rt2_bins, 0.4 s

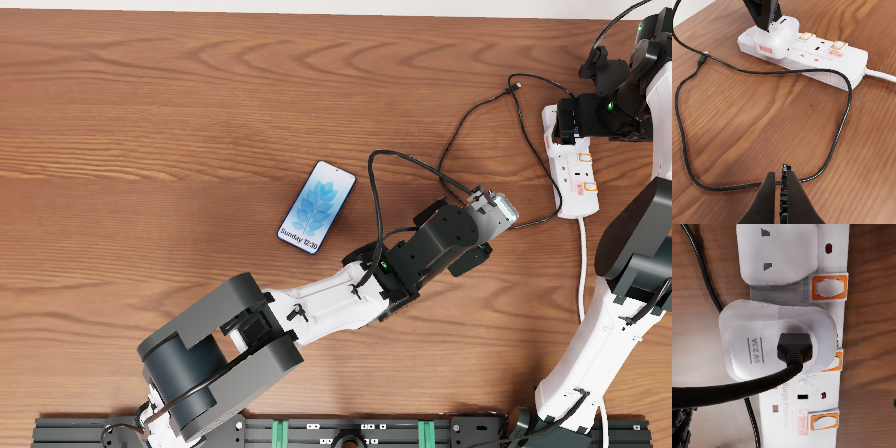R 464 -379 93, 14 3 -99, 3 -100 -3, 90. L 316 -187 123, 59 -66 -46, -79 -59 -16, 0. Camera 29 37 898, 33 -2 -94, 1 -100 2

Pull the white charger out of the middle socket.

0 136 128 113 127 136 127 0 128 128 128 128 128 128 255
